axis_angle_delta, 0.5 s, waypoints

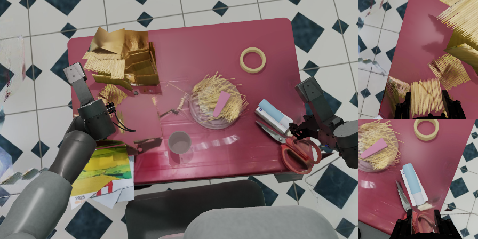R 316 -286 125, 40 15 -90, 35 -94 0, 37. L 443 247 37, 34 8 -94, 31 -95 3, 55. Camera 104 65 1286, 22 -3 -97, -14 -99 0

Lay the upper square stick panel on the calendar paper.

right position: 0.0 0.0 0.0; rotation: 0.62 0.78 0.00 0.1; gripper: 3.8
left position: -11.8 3.2 0.0; rotation: 0.99 0.01 -0.16 1.1; gripper: 4.4
